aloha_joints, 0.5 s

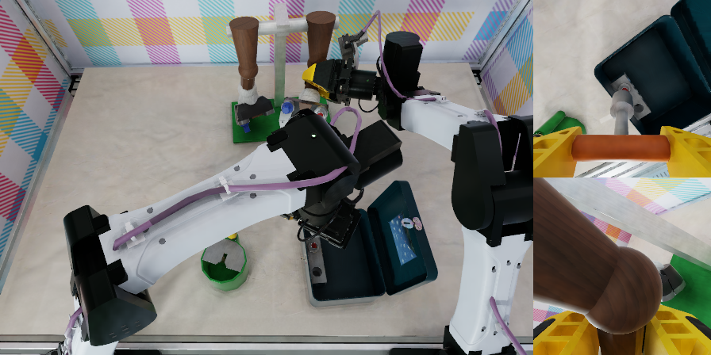R joints 9 128 91 20 -63 48, 531 -79 176, 30 94 -13, 39 -25 -89, 29. L joints -61 122 123 -84 -4 -31, 216 -73 168, 13 -9 -99, -50 -87 2, 64. Camera 1 -3 701, 49 2 -87, 0 -100 -2
[-1.068, 2.121, 2.153, -1.458, -0.068, -0.549, 0.68, 0.163, 2.241, 1.595, 0.349, -1.094, 0.844, 0.31]

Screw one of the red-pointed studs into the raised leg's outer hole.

[-1.069, 2.166, 2.173, -1.493, -0.027, -0.542, 0.55, 0.163, 2.241, 1.595, 0.349, -1.095, 0.845, 0.00]
